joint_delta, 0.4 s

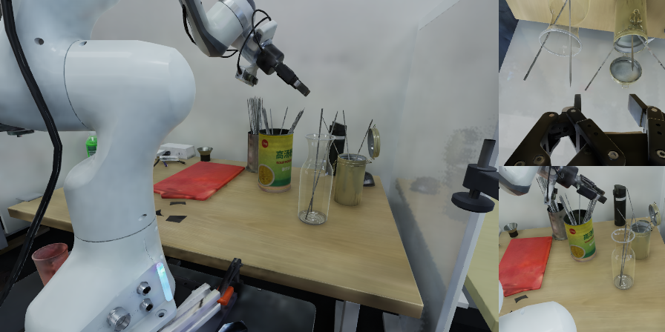R joints 29 2 -23 -120 -54 108 106, 548 -124 360, 4 -77 -64, 98 17 -14, 61. Camera -218 -335 386, 85 43 -31, 45 -89 0

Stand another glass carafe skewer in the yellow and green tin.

R473535478493524481540499
